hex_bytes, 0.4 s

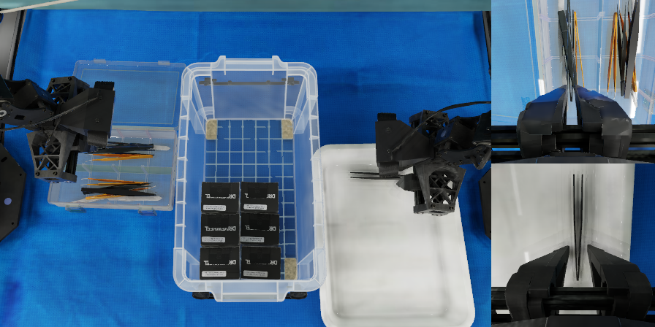R 248 747 212, -24 97 2, 5 -1 100, 20. L -248 715 256, 30 95 3, -5 5 -100, 7. Camera 766, -1 95 30, 100 1 0

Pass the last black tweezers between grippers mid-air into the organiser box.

8027FE8238118027FECB07CA8058A7800800800FFF
